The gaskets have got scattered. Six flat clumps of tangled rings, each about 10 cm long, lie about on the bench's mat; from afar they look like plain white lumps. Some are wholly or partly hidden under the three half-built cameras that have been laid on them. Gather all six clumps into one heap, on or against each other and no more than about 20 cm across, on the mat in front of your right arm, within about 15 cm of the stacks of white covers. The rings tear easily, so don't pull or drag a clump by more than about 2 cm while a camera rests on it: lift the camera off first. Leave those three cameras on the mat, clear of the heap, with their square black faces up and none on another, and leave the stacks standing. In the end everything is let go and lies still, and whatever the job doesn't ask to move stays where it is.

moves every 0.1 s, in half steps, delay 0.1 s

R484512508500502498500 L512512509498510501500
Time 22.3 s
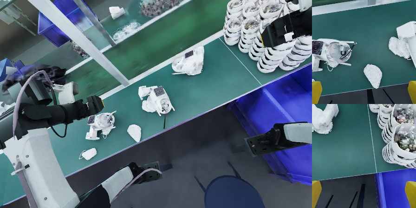C562 R569600339487587548597501524094 L400601297489588546597500524094

R465522518501502496500 L525522516493520502500
R446532526504504493500 L535532525491532504500
R441534531504510493500 L538536530492538506500
R443540532504514493500 L540540532492542508500
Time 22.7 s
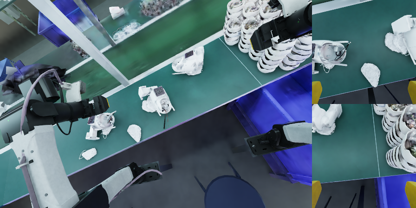C562 R562604341487586549596499527094 L404605299494590544599500514094

R446540534504516491500 L543540533492546506500
R446540534504516491500 L543540533492546506500
R446540534504516491500 L545540534493548504500
R446540534506516491500 L548540532495548503500
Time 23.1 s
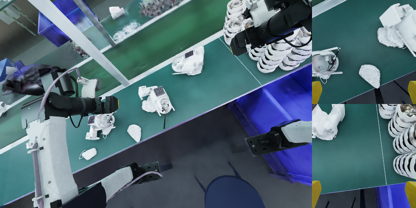C562 R551611347492586550597494525094 L411612304500592539600503493094

R444540534507516489500 L548540532498548501500
R444538536507516489500 L550540533498548501500
R444538536507516489500 L552540533498550501500
R444536538508514492500 L552540533498550500500
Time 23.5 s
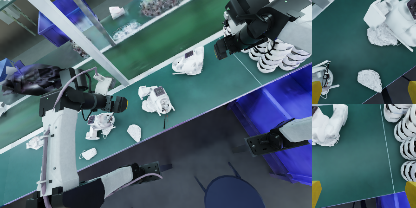C562 R541619352499586552597488522094 L418619309507593536595504470094

R441530539512514493500 L552540531499550498500
R439524541512514493500 L552540531500550498500
R437520540514512493500 L554540532503550497500
R433514546515512496500 L555540530503550497500
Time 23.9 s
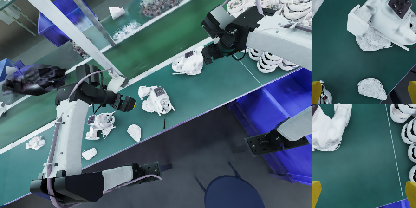C562 R531629356507585551596481518094 L425626314515594532586504449094

R433510546517512496500 L555540530503552497500
R431510547517512496500 L555540530503552495500
R429514547517512496500 L555542530503552495500
R429514547517510496500 L555542530506550493500
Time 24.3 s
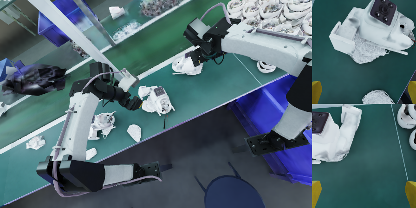C562 R521636362513583554596475515094 L432632319522593528572504430094

R428514544517510496500 L557540530506550493500
R428514544517510496500 L557540528506550491500
R432512541515510496500 L553536527508548492500
R452504529513510497500 L542522521508538492500
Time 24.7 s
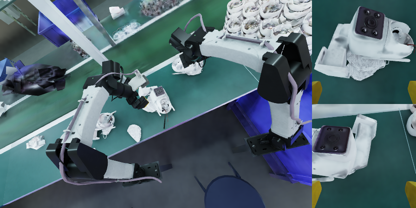C562 R509642368518581556595471512094 L440640324530593523554504416094

R459502525513508499500 L537516517508534492500
R461496524513508499500 L535512519508530492500
R461498524513506499500 L534512521508528492500
R464500520511506498500 L530508520508526492500
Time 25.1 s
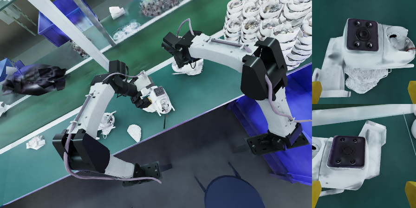C562 R504645372521579558594468508094 L444644326535592520541504409094

R476496513508504500500 L524498518510520494500
R476492513510504500500 L522494518510516494500
R477490511510504500500 L522494520510516494500
R474494512510502500500 L522496520508516492500
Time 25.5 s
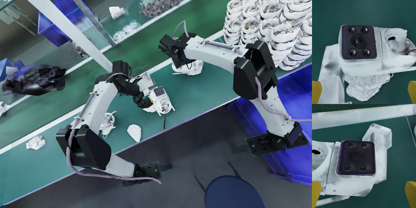C562 R501647374523578558594467507094 L446647327537591518534504406094

R475498510508502500500 L522498522508516492500
R475498510508502500500 L523494522510514492500
R477496511508504500500 L523490524512514493500
R482492508508502500500 L520486519510512494500
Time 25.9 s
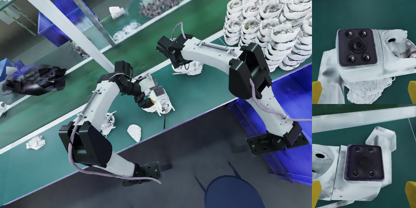C562 R498648375524577559594466506094 L447649328539591516530505405094

R485490504508502500500 L517486516508510494500
R487488503508502500500 L514484518508508494500
R486488505508502502500 L514484518508506494500
R487488503506502501500 L512484517508506494500
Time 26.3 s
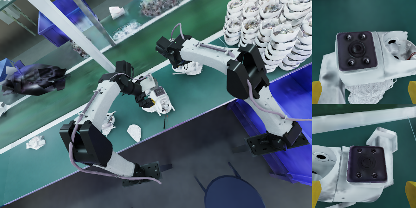C562 R498649375524577559594466506094 L448649328540590516528505404094

R489490503506502501500 L511486513505504495500
R491492502 L508490508
R496496501 L505496505
R497496503
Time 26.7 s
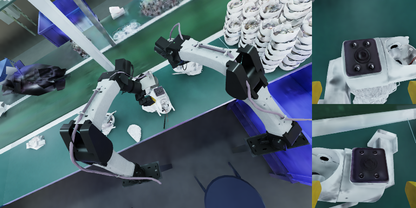C562 R497648375524576561594466505094 L450647330542589518526507404094

hold
hold
hold
hold
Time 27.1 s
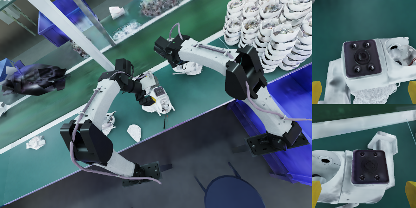C562 R496647376524575561594466504094 L450647330542589518526507404094

R508516508508500500500 L511516507501488504500
R516528518516502500500 L522528511502478509500
R525526508511502497500 L519534498496476509500
R533504508508502494500 L506548483487474509500
R534496514507500496500 L497546487490476508500
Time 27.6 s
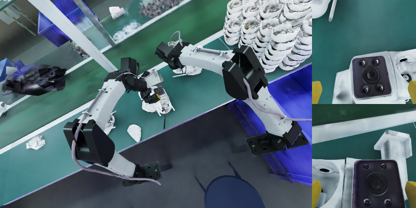C562 R495654378524572566595468501094 L455649334541588525529513405094

R527488517507500498500 L495542486490480508500
R525488514 L496540485488484507500
R525488514 L495540486488488507500
R527490517 L493544486488490505500
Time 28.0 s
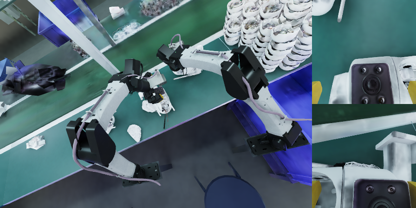C562 R496656379525569568594467500094 L457651335539588527535513407094

R525492514 L491542486490492506500
R523494514 L492540484490492506500
R523498516 L494542484490492506500
R523502516 L494544484490492506500
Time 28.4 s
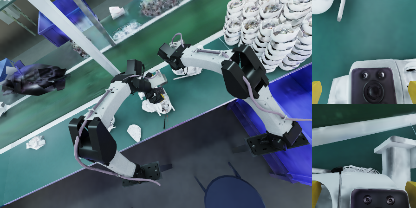C562 R497656381524569568594467499094 L458654336538588527535513407094

R522502511 L490540481488492507500
R521504507 L488534481488492507500
R519504505 L488528481490494506500
R519504505 L488526481490494506500
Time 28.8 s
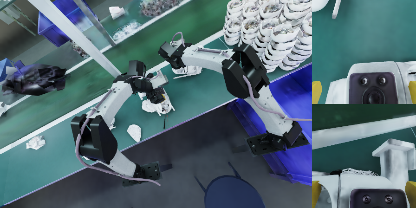C562 R497656382524568569594467499094 L458656336538588527536513408094

R519504505 L488524481490494506500
R519504505 L488524481490494506500
R520502503 L490522483493494504500
R520500503 L493514488495496503500
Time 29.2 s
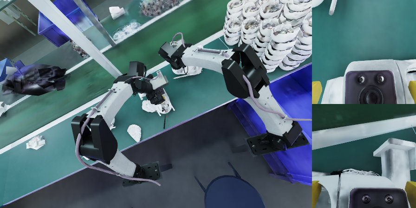C562 R497657382523568569595468500094 L457658335536590526537511408094

R518500502 L496506493
R516500502
R514502501
R512502503 L500496502
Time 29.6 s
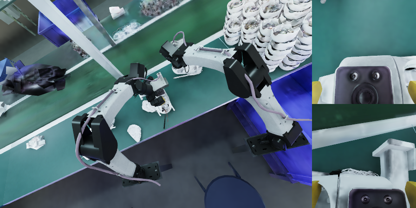C562 R498656382522569568595469501094 L457659334535591524538510408094

R510502502 L501496502
R507502504 L501496502
R507502504 L501496502
R507502504 L501496502
R507502504 L501496502
R507502504 L501496502
R507502504 L502496500
R507502504 L500496500
R507502504
R507502504
R507502504
R507502504
R507502504
R507502504500502498460 L500496500500500500460
R507500504500502498460 L500496500500500500460
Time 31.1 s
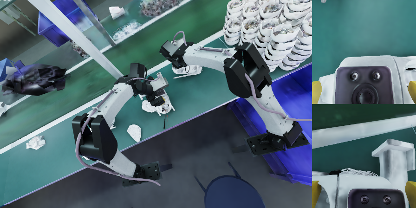C562 R499656383523569568595468501083 L457659334535590524538510408084

R504504501500502498460 L500496500500500500460
R498502500502500500460 L500496502500500500460
R498502500502500500460 L500496502500500500460
R499502498500500498460 L500496502500500500460
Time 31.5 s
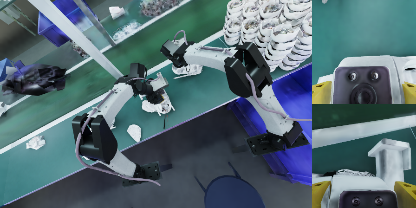C562 R500656383523569568595468501069 L457659334535590524538510408069

L500494502
L500494502
R498478500 L500478502
R498454500 L501462502
R496430501502492500490 L498442508504498499490
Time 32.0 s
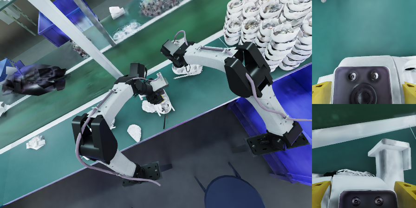C562 R500656382524570567594466501069 L456659332535591522538508408069

R484410506507482506490 L496424517511496497490
R466402506510466511490 L479416526518492494490
R457394500511452515490 L462416528520488493490
R445396489510444517490 L444428526518486492490
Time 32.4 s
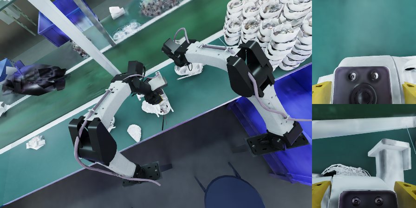C562 R502655382523571566592461510069 L455654331534592521539506408069

R435402480509438514490 L435440523518484492490
R428416474507436514490 L438450520517486490490
R425426471505434514490 L439456516517490490490
R423430471504434515490 L439466512517492490490
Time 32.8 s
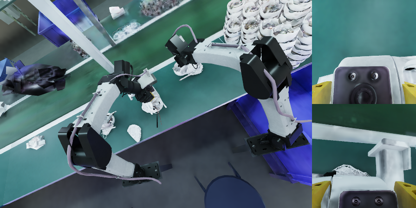C562 R498650380504571570587463533069 L444648333533590529549510413069

R421426471504434517490 L440474508517492490490
R421422471506434518490 L441478506514494491490
R420420473507432520490 L441480504514494491490
R419420470509432523490 L439480504514494491490
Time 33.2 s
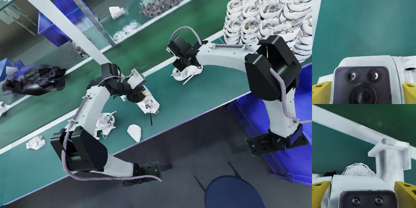C562 R492652377486575565574465557069 L433646334533588535556512418069

R417420468507430522490 L439480504516494492490
R416420465507430522490 L439480506516494492490
R414416465508430525490 L441480506516494492490
R412416464508430525490 L441482506518494492490
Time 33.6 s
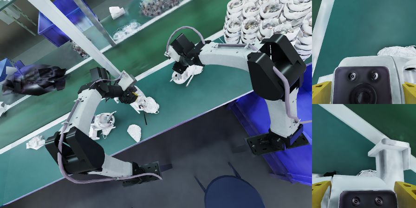C562 R486653374468577556555468577069 L421646335532586540562513423069

R414418463508430525490 L441484506518494492490
R412420464508428527490 L441486504516494492490
R410422464508428527490 L441486504516494492490
R407426467506428526490 L441490506516494492490
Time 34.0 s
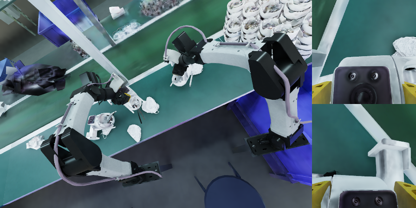C562 R481653370453577543533470590069 L410645335530583547568516429069

R405434467506426526490 L441494506516494494490
R408446465504426526490 L441502506514494493490
R412450464504426526490 L440508508512494493490
R412448464504428526490 L440518508513494491490
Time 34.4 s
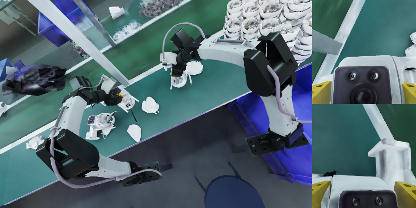C562 R475654366442577525506474596069 L399643335527579554574520435069

R414446463506428528490 L440524510513494491490
R418448466505428530490 L444532509513494491490
R424450467505428532490 L453538505511494490490
R434446474505444532490 L474536504506498491490
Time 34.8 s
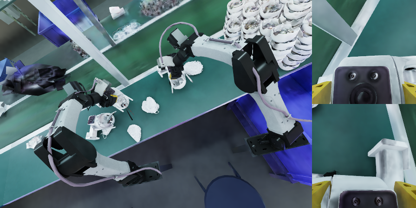C562 R469657363438578504478478595069 L388646336523576561578523442069

R442452476505450532490 L489540502504500491490
R448454477503456532490 L497540503506500491490
R447460479503460532490 L498542501506500491490
R451460480503468530490 L498536500502500490490
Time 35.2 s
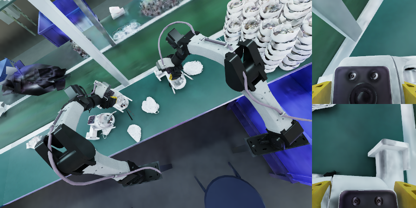C562 R467659362436577491461478589069 L385650337522574563579524444069

R456468479502476527490 L500530500502500490490
R459474482500482525490 L500524502504500491490
R460480480497484522490 L500524502502500490490
R462484478495486521490 L502526500502500490490
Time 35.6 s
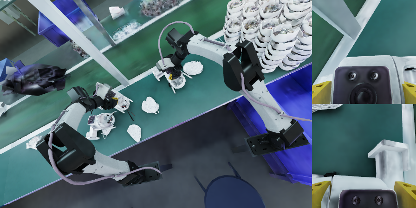C562 R465659362435575489456474586069 L385654336522574563579524444069

R462490478495486519490 L500526500502500490490
R464496477493488519490 L500526500502502492490
R465496475493488519490 L500520502502502492490
R465496475494488517490 L500516502502502492490
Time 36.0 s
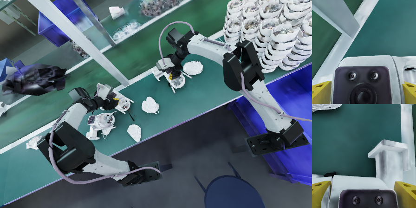C562 R465659363433574489456473586069 L385656336522575563580523444069

R465496475494488515490 L500514502504500493490
R467496476495488513490 L500512502504502493490
R467496476495488513490 L500512502504502493490
R466496477495488513490 L502512500502502492490
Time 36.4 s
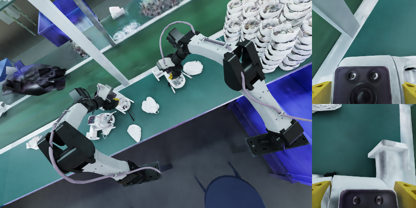C562 R465659363433573488456473586069 L385656336522574563580523444069

R470496478495490513490 L502510500501500494490
R468496478495490513490 L502504500
R475496477493490511490
R477496476494490509490
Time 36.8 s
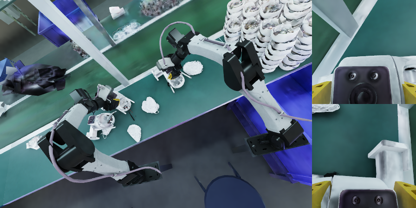C562 R464659363431572488456472585069 L385657336524573563580522444069

R477496478494490509490
R478496478494492509490
R480496479494494507490
R484498482495494505490
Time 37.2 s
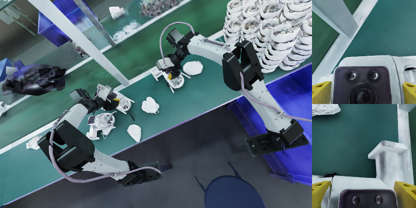C562 R463659363430570487455471585069 L385657336525573564580521444069

R488498483495496503490
R488498483495496503490
R488498483495496503526 L500500500500500500526
R488498483495496503526 L500500500500500500526
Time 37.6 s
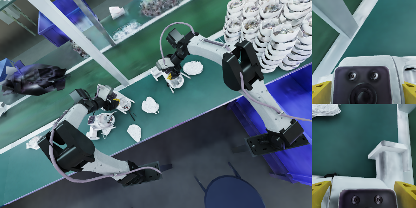C562 R463659363429569486455471585070 L385657336525573564580521444070

R487498485498496501521 L500500500500500500521
R499498494 L499502498
R508476508 L497482497
R513450515504506499500 L497462497
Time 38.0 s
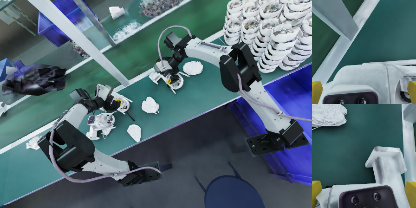C562 R460660358429567481452473583093 L385657337526572564580521444093

R508422518509506504500 L494432499
R506404518511506507500 L488406505503496505500
R499410498506516501500 L472404489501488504500
R488414483502524499500 L457414473496478501500
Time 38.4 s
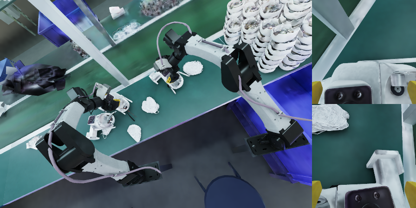C562 R460655358429568480452474584093 L386652335528575560581515444093

R481438458496536491500 L445440454490472500500
R477454441491542487500 L441460447486470499500
R480474440487548485500 L440472442485468501500
R486488447485552484500 L438476442485468501500
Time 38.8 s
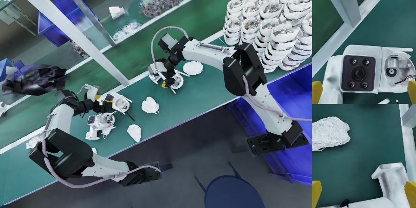C562 R455653349430570486461479589093 L379646327525578558589505454093

R490496456485556484500 L438478440485466503500
R491496459487558487500 L439480438483466502500
R491494461490558489500 L441482438483466502500
R489490462490558489500 L439484438485466504500
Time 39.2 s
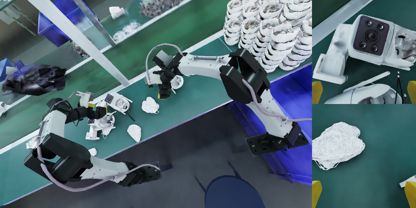C562 R451661338435576493478491597093 L371647316520582553596496471093

R488490464492560492500 L439484438485466504500
R489486471495558495500 L443484439485468504500
R497474487499548498500 L457482455488478507500
R497466497500544500500 L461480464490480508500
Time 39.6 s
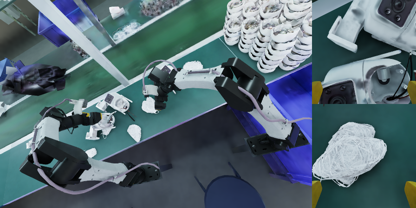C562 R447668327441581500498498600093 L362649306514586549599491488093

R497462505503542505500 L467482467492482508500
R496462501503538505500 L467482467492482506500
R499464498503532503500 L470482470492484506500
R498456508505526505500 L478482480494490507500
